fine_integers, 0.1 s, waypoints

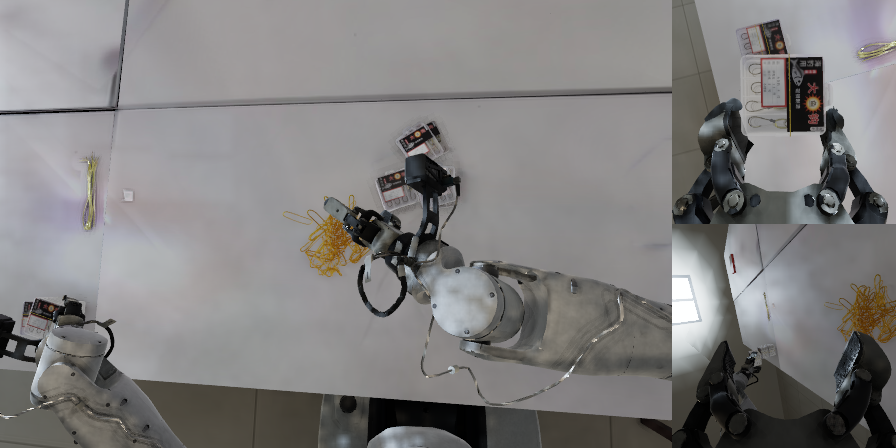R 408 125 253, 53 69 -49, -13 -50 -85, 107. L 212 682 155, 18 69 -70, 97 -25 0, 75. Camera 302 27 916, 13 18 -98, 3 -98 -18
40815,12520,25347,-20712,4805,-5214,10706,21229,68192,15462,-19941,-15530,-8403,7512

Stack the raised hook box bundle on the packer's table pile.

40773,12437,25316,-20725,4757,-5285,10832,21206,70495,15458,-19382,-16085,-8135,3484
